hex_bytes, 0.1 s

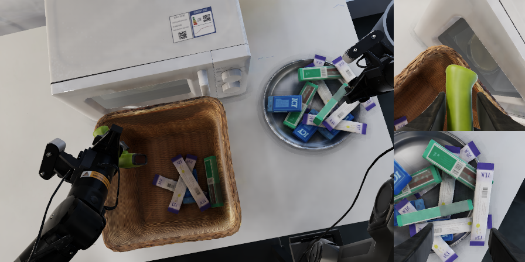R 307 748 265, -12 97 22, 84 -1 54, 58. L -240 633 115, -8 74 67, 52 -54 66, 31. Camera 889, -10 97 21, 100 10 0

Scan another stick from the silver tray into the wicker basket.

8238568997FD83F7EE76B800800800800800800FFF
